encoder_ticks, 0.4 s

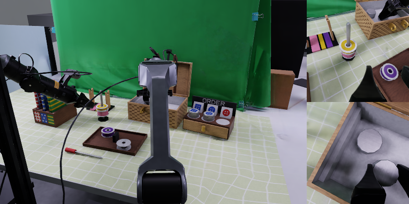R joints 22 135 -115 0 46 0, 543 -89 68, 44 17 -88, 36 -93 0, 42. L joints -28 86 -36 28 -10 -31, 337 103 127, 67 -44 -59, -48 -87 11, 50. Camera -370 -413 490, 87 31 -39, 34 -94 0
2298,3580,737,2053,2575,2045,42,1733,3028,1634,2364,1940,1697,50

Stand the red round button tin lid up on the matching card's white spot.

2307,3533,668,2047,2695,2051,0,1778,2989,1733,2572,1749,1477,49
